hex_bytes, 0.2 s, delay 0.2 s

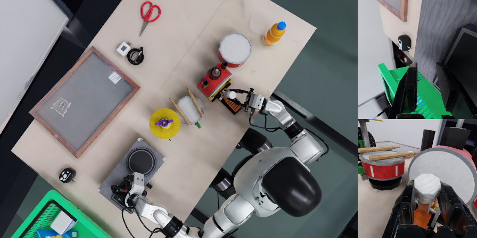R 196 1099 199, -95 4 30, 29 -16 94, 29. L -234 1079 -151, -69 66 28, 61 75 -27, 23. Camera 1194, 0 100 10, 100 0 0

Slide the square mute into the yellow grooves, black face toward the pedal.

800800800800800800FFF80C7667AE800800800B4E
